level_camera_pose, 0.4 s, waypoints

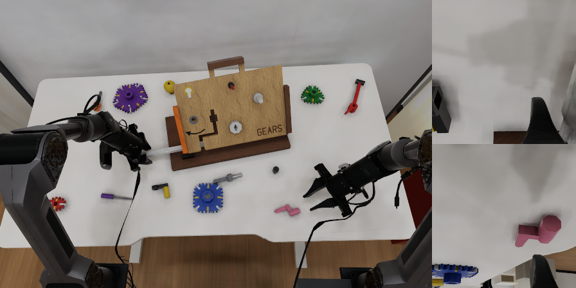R 213 813 192, -61 75 -25, 38 0 -93, 30. L -265 833 347, 26 96 4, -17 1 98, 41. Camera 873, -5 91 41, 100 6 0
R553703298439575475538500407030 L434708337526596504483501598041

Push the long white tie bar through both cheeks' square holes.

R553703298439575475538500407029 L424707335526596505483500599042
